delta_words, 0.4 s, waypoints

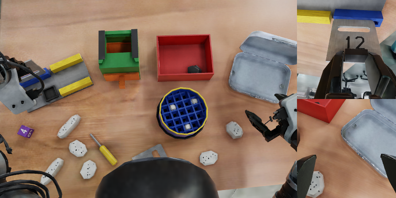R 281 598 139, -38 60 71, 89 2 46, 82. L -315 573 221, -14 90 42, -90 5 -42, 26. Camera 689, 0 97 25, 100 0 0

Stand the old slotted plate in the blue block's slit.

R right 0 open 1 L left 6 up 4 away 2 ccw 1 tipleft 3 close 26
